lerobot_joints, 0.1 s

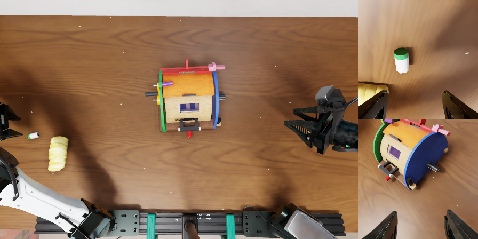R joints -32 75 62 -74 -58 -72, 254 -243 233, 49 69 -53, 72 -67 -20, 41. L joints 51 124 101 -73 15 -53, 278 537 78, 14 -22 -97, 96 28 8, 48. Camera 63 34 786, 32 0 -95, 1 -100 0
{"right_j1.pos": -32.0, "right_j2.pos": 74.5, "right_j3.pos": 61.6, "right_j4.pos": -74.0, "right_j5.pos": -58.1, "right_j6.pos": -72.0, "right_grip.pos": 45, "left_j1.pos": 50.6, "left_j2.pos": 124.2, "left_j3.pos": 101.1, "left_j4.pos": -72.8, "left_j5.pos": 15.0, "left_j6.pos": -53.2, "left_grip.pos": 53}

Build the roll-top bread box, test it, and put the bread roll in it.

{"right_j1.pos": -32.0, "right_j2.pos": 74.7, "right_j3.pos": 61.6, "right_j4.pos": -73.8, "right_j5.pos": -58.1, "right_j6.pos": -71.9, "right_grip.pos": 46, "left_j1.pos": 51.1, "left_j2.pos": 127.0, "left_j3.pos": 98.2, "left_j4.pos": -71.1, "left_j5.pos": 13.2, "left_j6.pos": -52.9, "left_grip.pos": 53}
